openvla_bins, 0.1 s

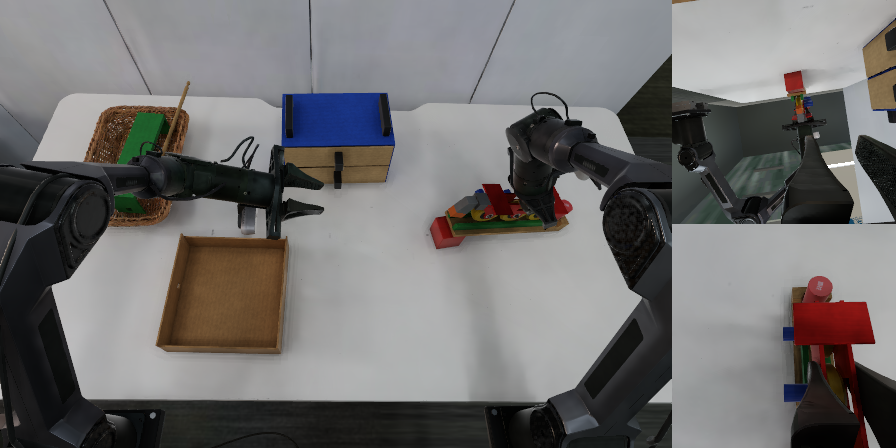R 371 -42 755, 37 39 84, 17 86 -47, 27. L -37 -46 689, 92 14 38, -1 -94 35, 40. Camera 733, 3 -47 -88

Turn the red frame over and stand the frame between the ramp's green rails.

128 129 128 128 128 128 0 128 128 128 128 128 128 103
